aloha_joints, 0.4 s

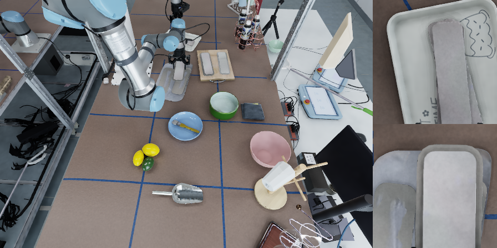R joints 21 -47 97 -97 103 -14, 331 -28 81, 0 -1 -100, 100 -4 0, 75. L joints -31 -76 -126 -110 -111 -37, 279 434 120, 0 -1 -100, -52 -85 1, 68. Camera 431 -1119 1007, -3 56 -83, 100 5 0
[-0.538, -1.331, -2.204, -1.921, -1.930, -0.643, 0.78, 0.370, -0.828, 1.701, -1.698, 1.804, -0.245, 0.86]

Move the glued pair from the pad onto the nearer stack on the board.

[-0.538, -1.331, -2.204, -1.921, -1.930, -0.643, 0.78, 0.508, -0.578, 1.329, -1.597, 1.893, -0.507, 0.83]
